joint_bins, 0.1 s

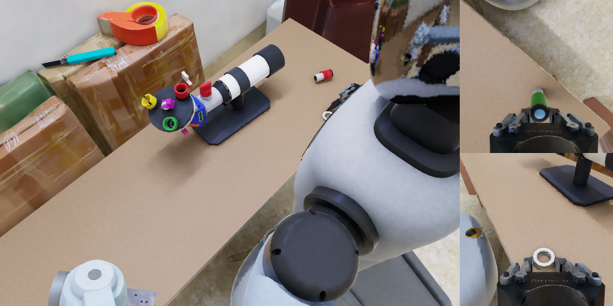R joints -125 19 49 91 38 25 -42, 245 -375 471, 38 67 -64, 87 -49 0, 36. L joints 142 -20 -89 -126 39 -23 63, 241 459 545, 14 12 -98, -65 76 0, 30. Camera -15 357 1415, 36 -37 -86, -72 -70 0

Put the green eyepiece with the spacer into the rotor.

129 129 128 128 128 128 128 0 128 127 127 128 127 127 127 0
